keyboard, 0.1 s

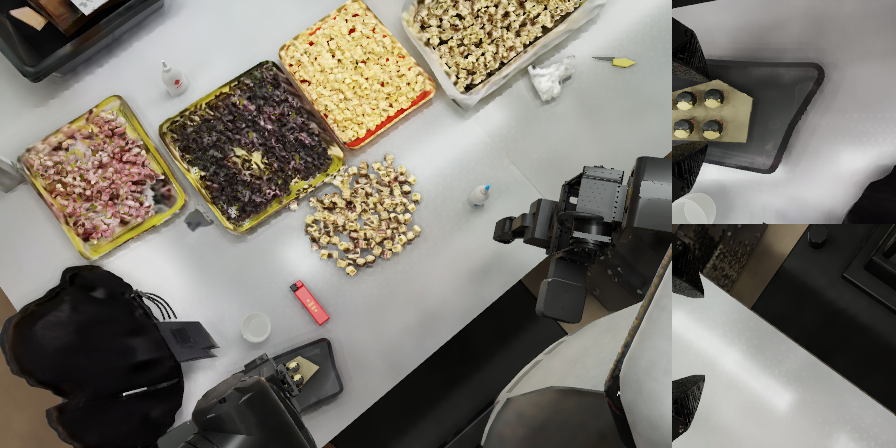R 296 896 157, 0 100 1, -97 0 26, 64. L -88 924 -60, 1 100 0, -51 1 86, 50. Camera 961, 0 98 21, 100 0 0

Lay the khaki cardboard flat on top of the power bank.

L> f1 x4
